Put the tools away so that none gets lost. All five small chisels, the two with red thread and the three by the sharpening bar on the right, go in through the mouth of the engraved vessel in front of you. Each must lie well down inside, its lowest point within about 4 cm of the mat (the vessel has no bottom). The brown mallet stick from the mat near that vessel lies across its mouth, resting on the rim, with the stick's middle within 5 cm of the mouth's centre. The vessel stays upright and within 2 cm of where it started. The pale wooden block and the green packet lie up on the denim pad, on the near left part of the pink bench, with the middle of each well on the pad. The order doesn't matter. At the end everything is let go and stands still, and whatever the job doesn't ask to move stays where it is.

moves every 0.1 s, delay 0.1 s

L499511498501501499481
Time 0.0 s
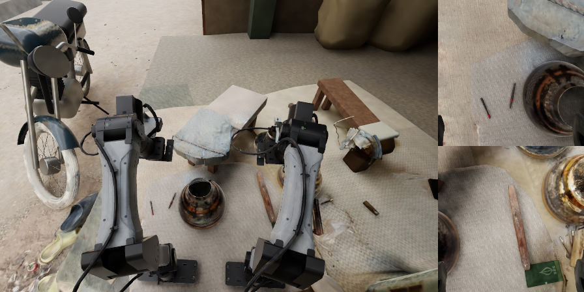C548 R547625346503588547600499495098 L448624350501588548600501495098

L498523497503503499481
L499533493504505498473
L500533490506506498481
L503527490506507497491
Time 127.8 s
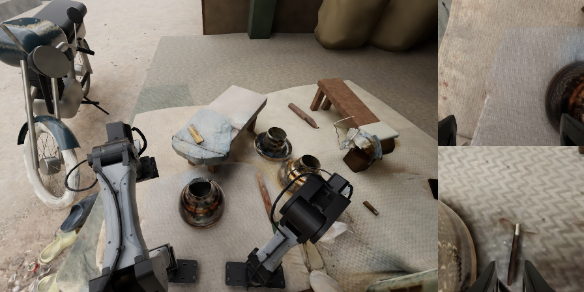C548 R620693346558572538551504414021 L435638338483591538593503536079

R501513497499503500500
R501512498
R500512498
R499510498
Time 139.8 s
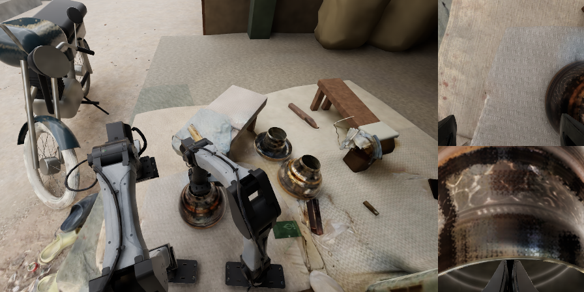C548 R480674342490599496529499404006 L435638338483591538593503536079

R506510501
R504508501499499498500
R503506500
R502504500499499498514
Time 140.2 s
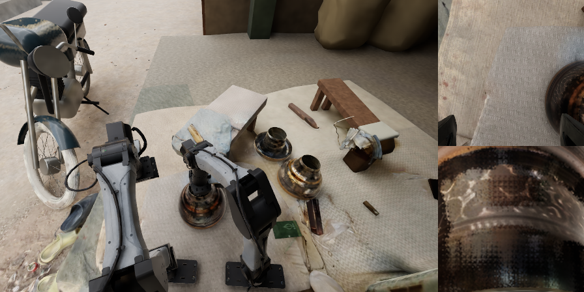C548 R480676342490599496529499404006 L435638338483591538593503536079

R503504501499499498507
R504504501
R504504502
R504504502
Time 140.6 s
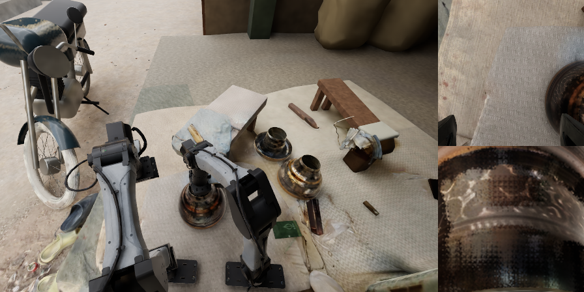C548 R480676342490599496529499404013 L435638338483591538593503536079

R504504501
R504504501
R504504501
R504504502
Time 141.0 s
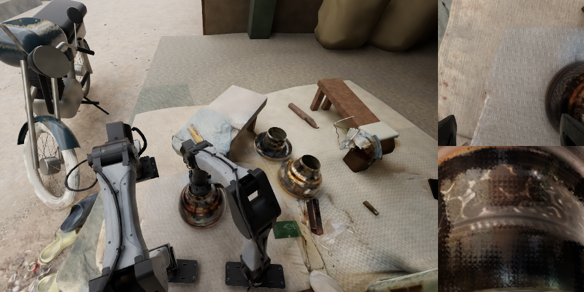C548 R480676342490599496529499404013 L435638338483591538593503536079

R504504502
R503504501
R503504501
R503504501
R503504501
R503504501
R503504501
R502502501
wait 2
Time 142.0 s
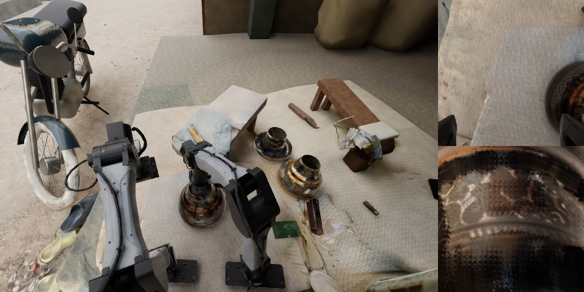C548 R480677342491600495530498404013 L435638338483591538593503536079

hold
R499487502501500498500
R498473503502500496500
R498460506504500494500
R499454508505500492500
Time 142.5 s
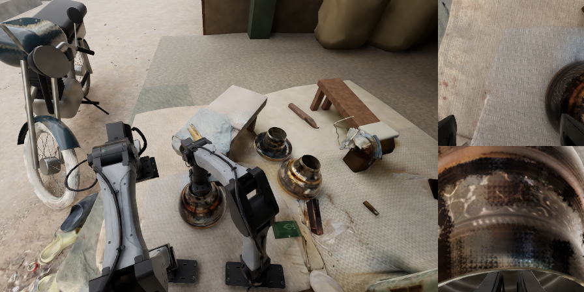C548 R481670342496600494530496405013 L435638338483591538593503536079

R510457508507495494500
R520460510510490497500
R532474505507483498510
R540481503506478499510
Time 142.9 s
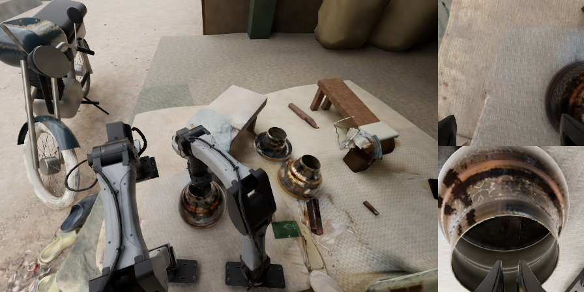C548 R484661343502600497536497407016 L435638338483591538593503536079

R544487503506475499516
R544494503505473499512
R543499504504472498517
R543501505505471499512
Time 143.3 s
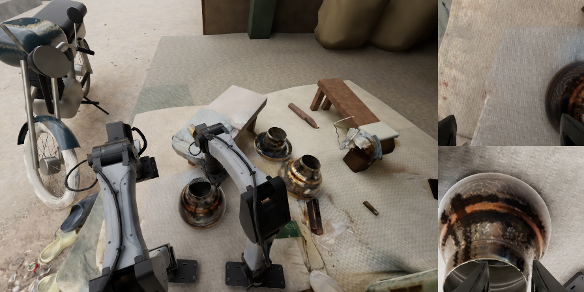C548 R498659345503600501554499416037 L435638338483591538593503536079

R544504504505471498516
R544505503504471498511
R529502501503478499505
R528504501504477499500
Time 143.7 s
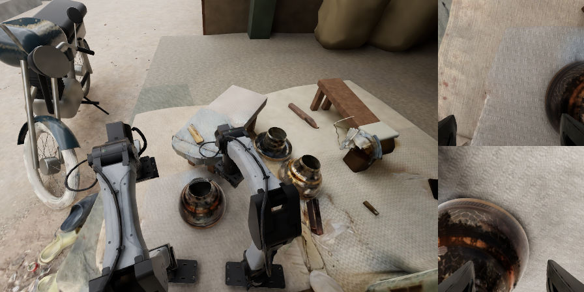C548 R512662347504600504573500431055 L435638338483591538593503536079

R531506503505476500500
R538509502505474500500
R538510503505472500500
R523505500503477501500
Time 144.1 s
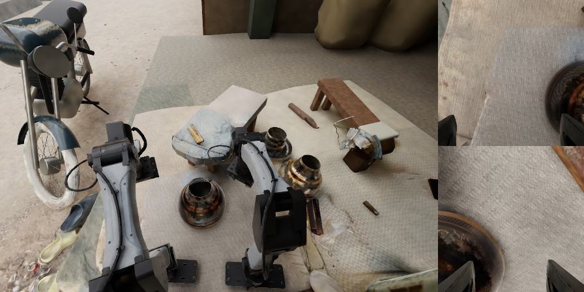C548 R526667349504600509586501450055 L435638338483591538593503536079

R522507501503477501500
R524511503503477501500
R522510502502481501500
R523512501502479500500
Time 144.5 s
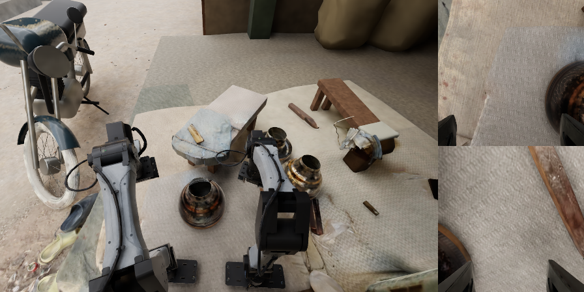C548 R534670350503599511594501465055 L435638338483591538593503536079

R526516504503477500500
R520515501501481501500
R521517501501479501500
R522518503502478501500
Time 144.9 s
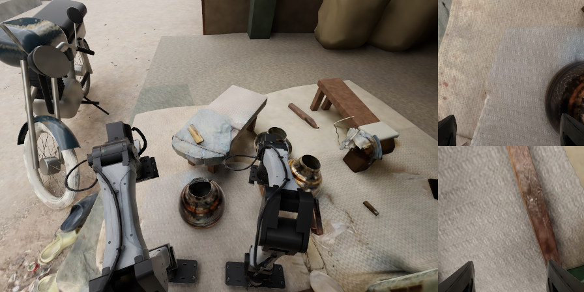C548 R544675352503599514599499484055 L435638338483591538593503536079

R518515502502482501500
R513517500501482502500
R509516502502482502500
R509517501502483502500
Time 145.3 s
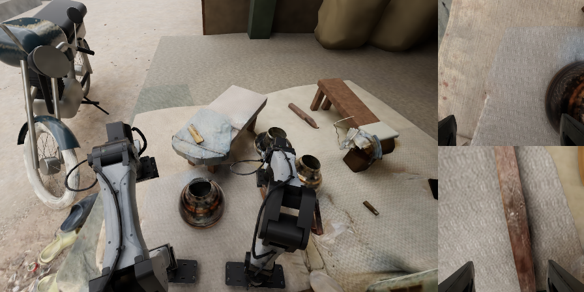C548 R551679353502599515600498499055 L435638338483591538593503536079

R504512500502488502500
R499511500501492503500
R497511500501495503500
R497513500501496503500
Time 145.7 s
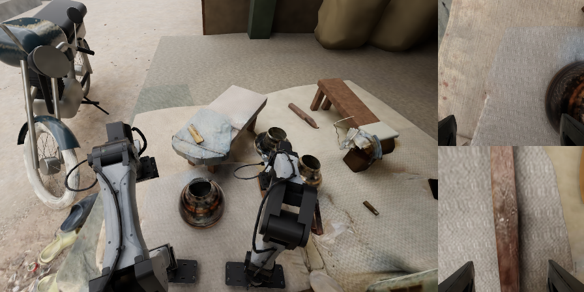C548 R554684353501599516599497511056 L435638338483591538593503536079

R497512499501497503500
R497511499501498504500
R497510499501499504500
R497509499501499504500
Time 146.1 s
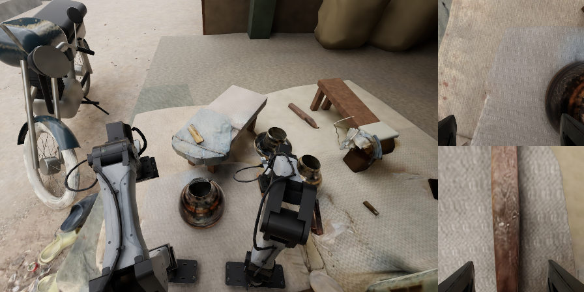C548 R554687353501599516599497513056 L435638338483591538593503536079

R495506500501499503500
R494503500
R495502501
R495502501
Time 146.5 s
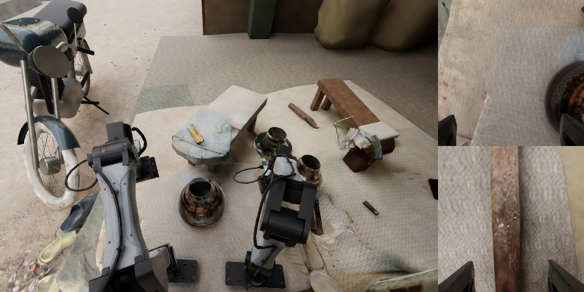C548 R554689353500599516599498514056 L435638338483591538593503536079

R495502501
R495502501
R495502500
R495502500
R495502500
R495501501
R495501501
R495501501
R496501501
R496501501
R496501501
R496501501
R496501501
R497501500
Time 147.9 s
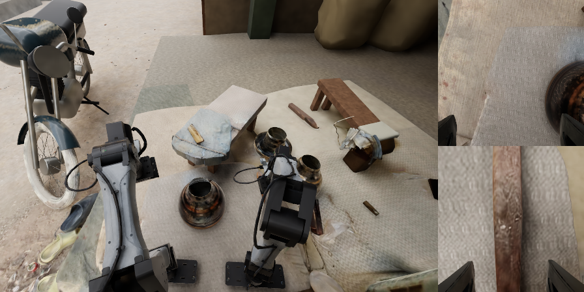C548 R553689353499599517599499514056 L435638338483591538593503536079

R498500500
hold
hold
hold
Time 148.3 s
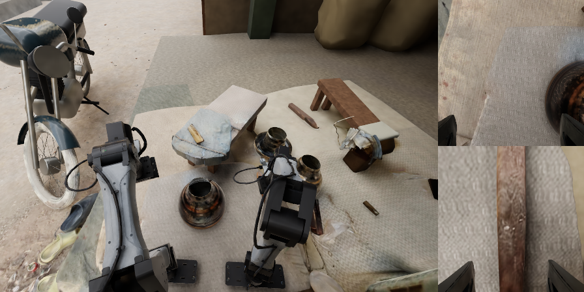C548 R553689353498599517599500514056 L435638338483591538593503536079

R499503502500501500500
R498506503500502500500
R499510502
R499513500
R498514499
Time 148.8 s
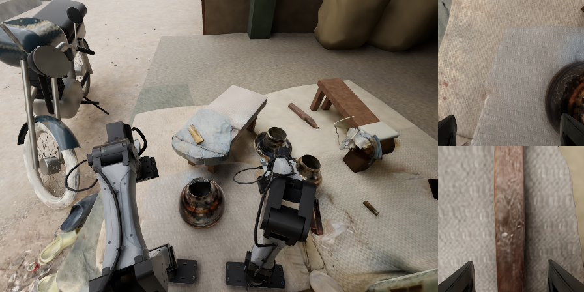C548 R553691354498598518599500513056 L435638338483591538593503536079

R498514499
R498514498
R498513499
R498513499
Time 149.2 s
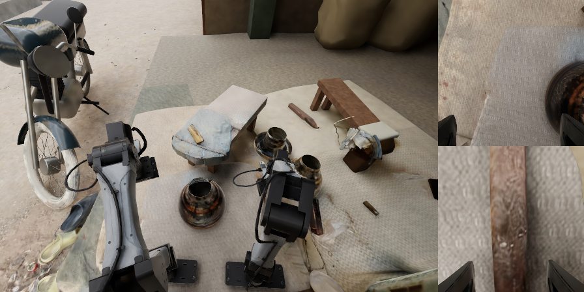C548 R553696354498598518599500513056 L435638338483591538593503536079

R499514499
R498510499
R498505498
hold
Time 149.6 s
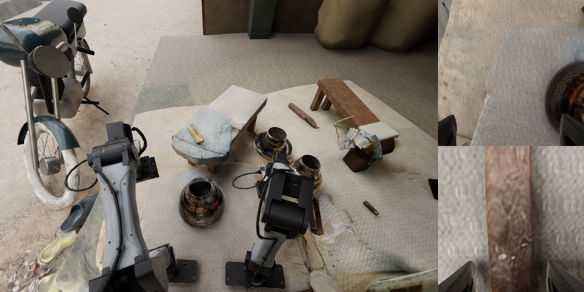C548 R553699354498599517599500513056 L435638338483591538593503536079

hold
R499501500500501499460
R499501500500501499460
R499500500499501499480
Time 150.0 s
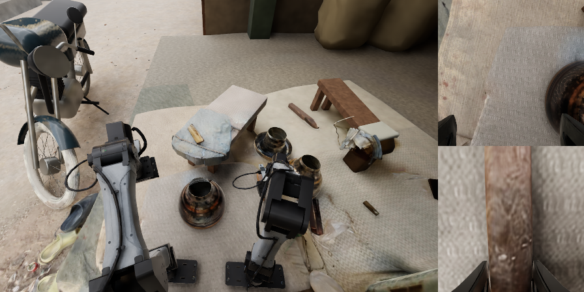C548 R553699354498598517599500513025 L435638338483591538593503536079

R499500500499501499490
R499500500499500499490
R499500500499500500490
R500493503501500499490
R501486506502500499490
R501478507
R502469510504500498490
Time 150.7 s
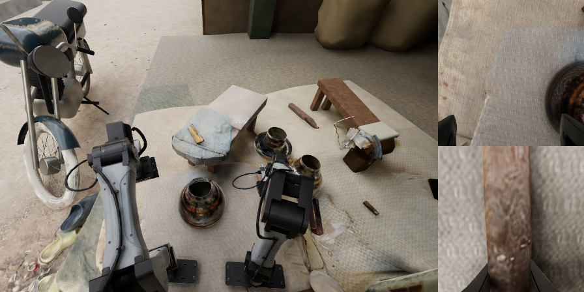C548 R553699353497599515599501512025 L435638338483591538593503536079

R503465512506500497490
R504463514507500497490
R503468513507500497490
R503474512506500497490
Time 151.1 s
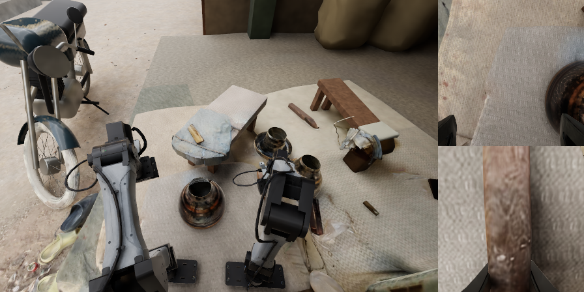C548 R553693353498599516599500512025 L435638338483591538593503536079

R502481508505500498490
R502486507504500498490
R501489506503500498490
R501491505
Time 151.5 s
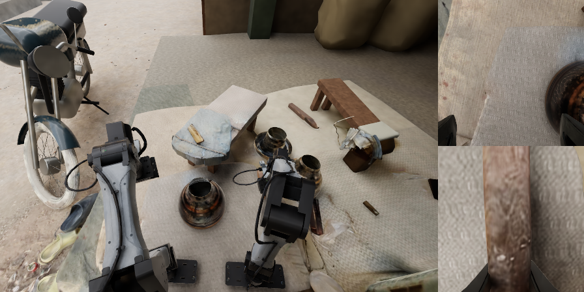C548 R553693353497599515599501513025 L435638338483591538593503536079

R500494503502500499490
R500494503
R500493503
R500493503
R500493503
R500493503
R500494503
R500494503
R501494503
R501494503
R501494503
R501494503
R501494503
R501494503
R501494503
R501496502
R501497502
R501498502
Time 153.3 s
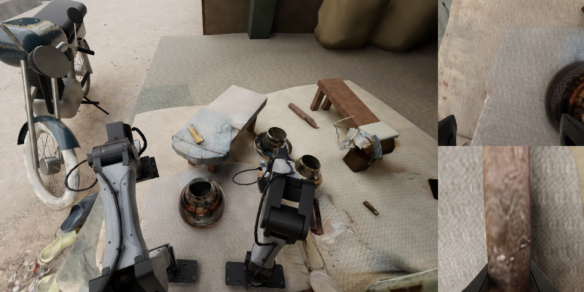C548 R553692353498599516599500513025 L435638338483591538593503536079

R501498502
R501498502
R501498502
R501498502
R501498502
R501498502
R501498502
R501498501
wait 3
R493477498503495500490
R485455497505489500490
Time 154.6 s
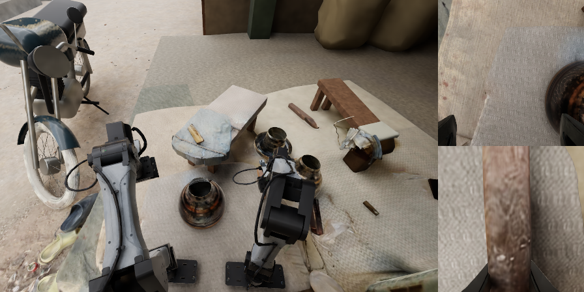C548 R552691353498599516599500513025 L435638338483591538593503536079

R479453491506486500490
R476464487505485500490
R473481476500485502490
R479492480498488502490
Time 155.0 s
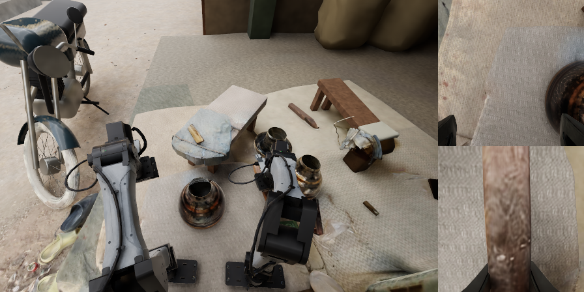C548 R545675348497598520597498525025 L435638338483591538593503536079

R473489476499486502490
R464485467497482503490
R455475466499480503490
R453469472502480503490
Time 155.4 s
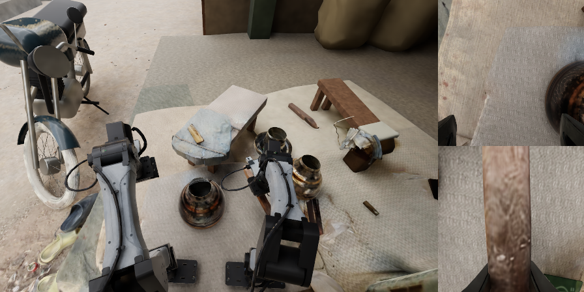C548 R535667338493598518591499540025 L435638338483591538593503536079

R455473482502483503490
R459476489502485503490
R462482491501488502490
R461488495499489501490
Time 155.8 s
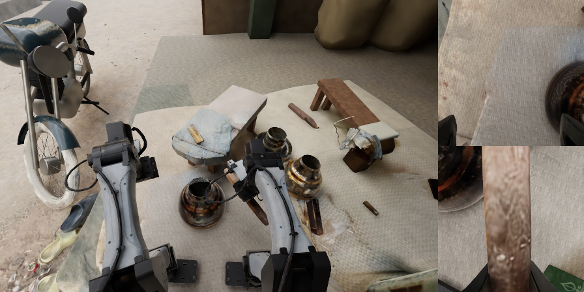C548 R520657332488597519581498559025 L435638338483591538593503536079

R460490500498490500490
R462494503496492499490
R463499509496494499490
R463502513496495498490
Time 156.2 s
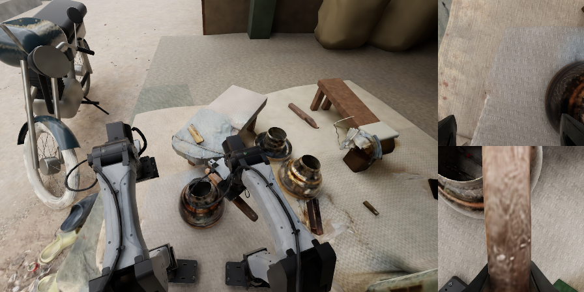C548 R506653332484597517571500570025 L435638338483591538593503536079

R462502516497495498490
R472503514498497498490
R473506517499497498490
R470507521499497498490
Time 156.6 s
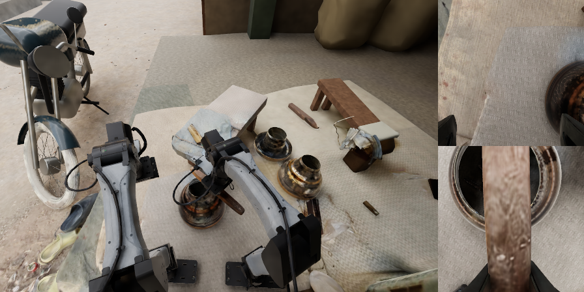C548 R496652335484598515567500575025 L435638338483591538593503536079

R464509525499496498490
R473510520498498498490
R479515518498499497490
R482518517498499497490
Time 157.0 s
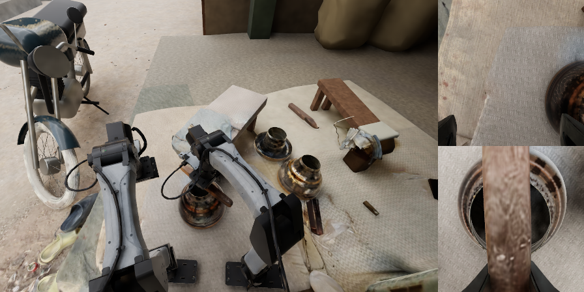C548 R486653341484598513563500578025 L435638338483591538593503536079

R482520517498499497490
R485520515498499497490
R492518509499499497490
R497518505
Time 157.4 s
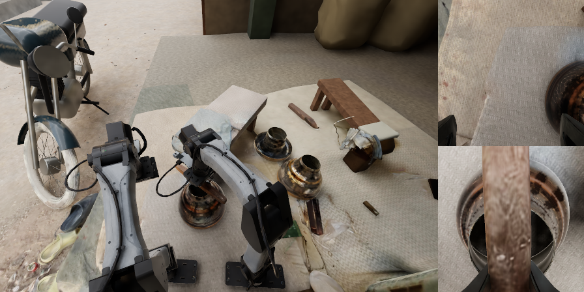C548 R481656345485598512562499579025 L435638338483591538593503536079

R500518501
R503521498497500497490
R505522495497500497490
R504520496497500498490
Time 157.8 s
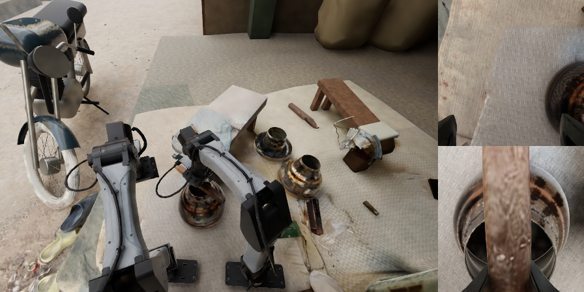C548 R480659346485598513561499579025 L435638338483591538593503536079

R504517496498500498490
R504512498
R505511499498501499490
R505509499498501499522
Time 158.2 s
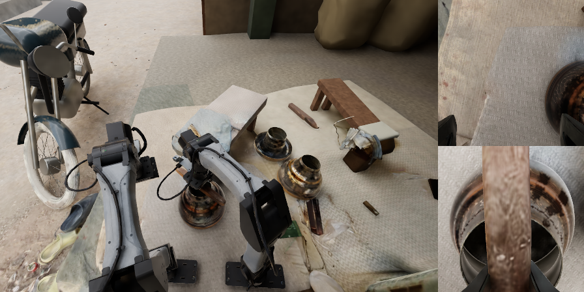C548 R481661345486598512561499579025 L435638338483591538593503536079

R504509499498500499522
R504509499498500499514
R504509499
R504509499
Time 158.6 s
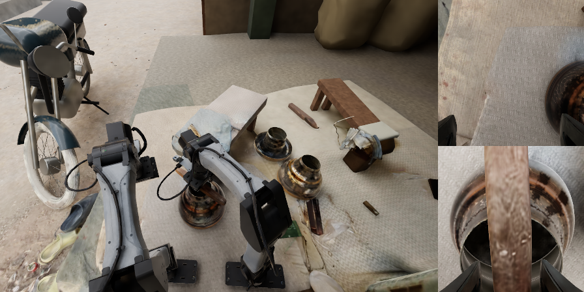C548 R481661345486598512561499579045 L435638338483591538593503536079

R504509499
R504509499
R504509499
R503509498
R502507499
R502504500
R501503501
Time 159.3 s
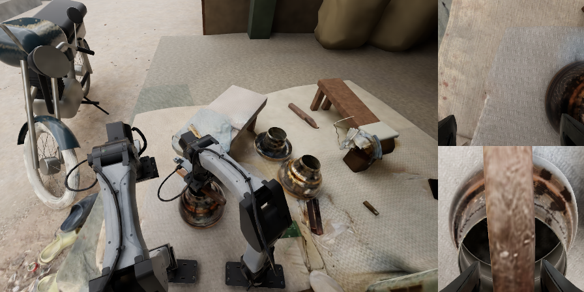C548 R481663344487598511561499579045 L435638338483591538593503536079

R501503501
R501503501
R501503501
R501503501
R501503501
R501503501
R502503500
R501503500
R501503500
R500502500
hold
R501502500
R500502500
R500502500
R500502500
R500502500
hold
R500502500
R500502500
R499491501
R498479502
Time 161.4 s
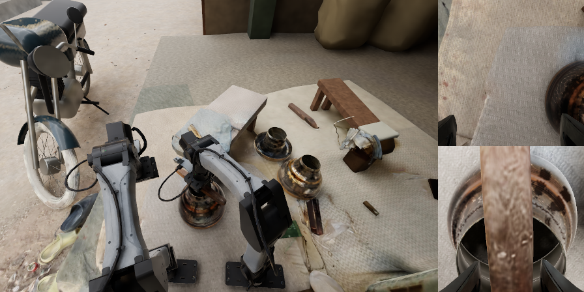C548 R481663345487599511561499579045 L435638338483591538593503536079

R500468505499504500500
R501462507501508502500
R507466504501515504500
R512470500500520505500
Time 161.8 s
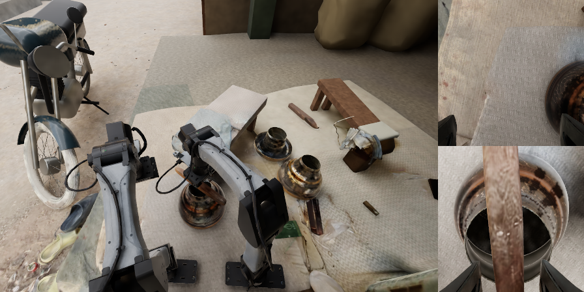C548 R482655345488599509564500577045 L435638338483591538593503536079

R518481495498524504494
R521486492497525503494
R523487490497526504491
R525490488496526503494
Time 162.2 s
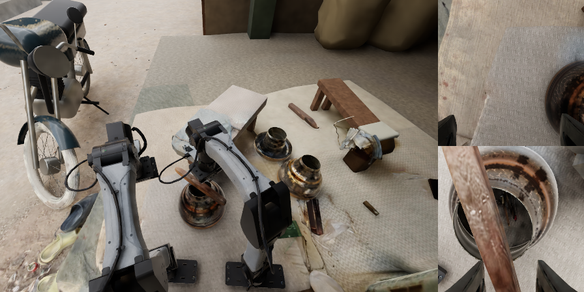C548 R490652345490599509581503559037 L435638338483591538593503536079

R526491489497526503491
R526492488497526503493
R526494488498526503491
R526495487498526503494
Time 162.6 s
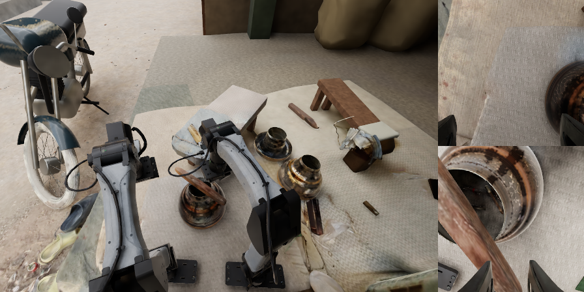C548 R499651342491599508593506536025 L435638338483591538593503536079

R526497487498526503500
R526498488498526504500
R525501489498526504500
R524502489499525503500
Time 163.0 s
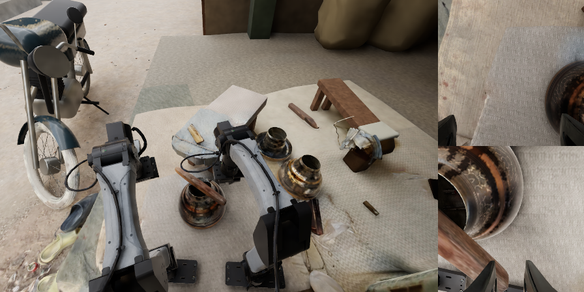C548 R509652339491599507599508511023 L435638338483591538593503536079

R523504488499525503500
R523505489499525503500
R523506487499526503500
R523508487499525502500
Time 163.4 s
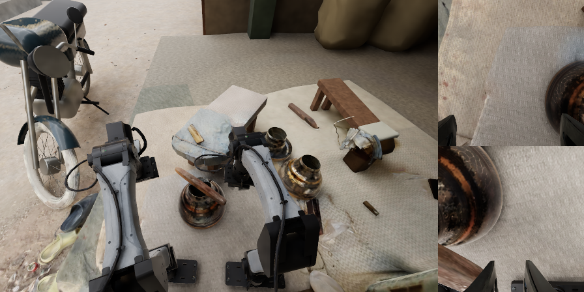C548 R518656336492600506599509485023 L435638338483591538593503536079

R522509486499525502500
R522510487499525502500
R522511486499525502500
R522512486499525501500
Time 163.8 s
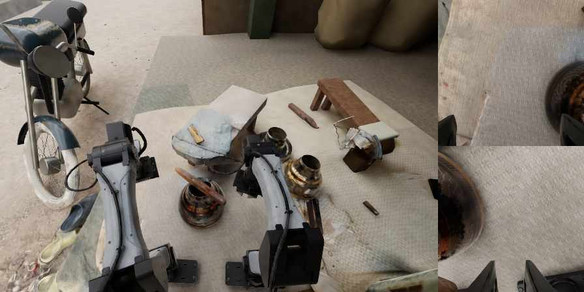C548 R526661331493600505591508460023 L435638338483591538593503536079

R521512486499525501500
R521512486499525500500
R521513486499525500500
R522513485499525499500
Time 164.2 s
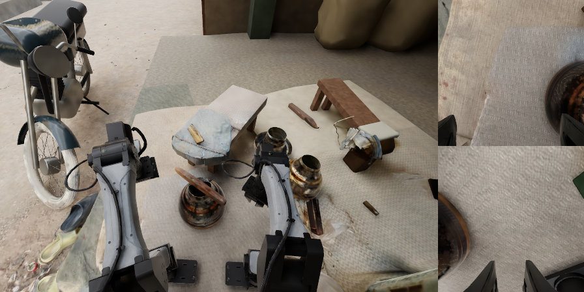C548 R533665327494600504580507441023 L435638338483591538593503536079

R522514485499525499500
R522514485500524498500
R522515486499524498500
R522515486499524498500
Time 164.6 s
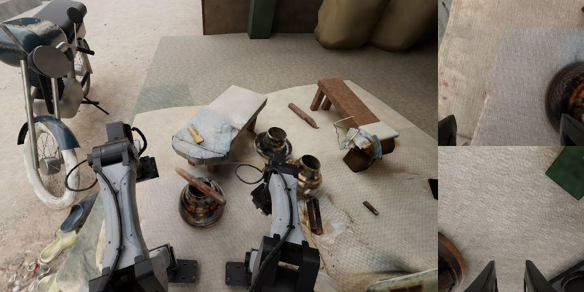C548 R540671322494600503563506422023 L435638338483591538593503536079

R521516486498525498500
R520517486498525498500
R519520486497525499500
R518522486496524499500
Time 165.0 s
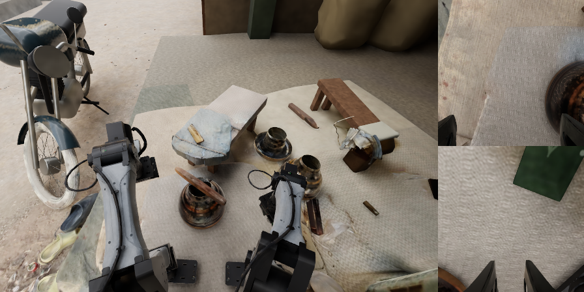C548 R547679318495600502538504408023 L435638338483591538593503536079

R512515490496517499500
R509516491496516499500
R508516493497516499500
R507514493497515499500
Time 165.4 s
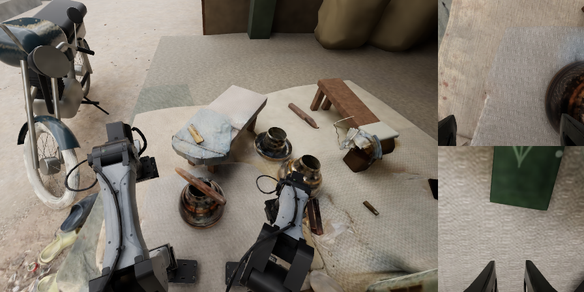C548 R550685315495600500522501402023 L435638338483591538593503536079

R504513495498511499500
R503512497499507498500
R502511497498505499500
R502510497498504499500
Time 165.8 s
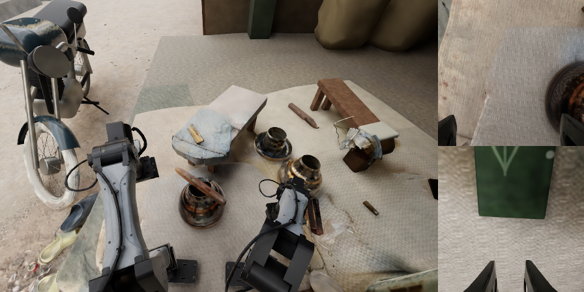C548 R551689315495600500515501401023 L435638338483591538593503536079

R502509497498504499500
R502508497498504499500
R502506497499504499500
R501503499499502499500
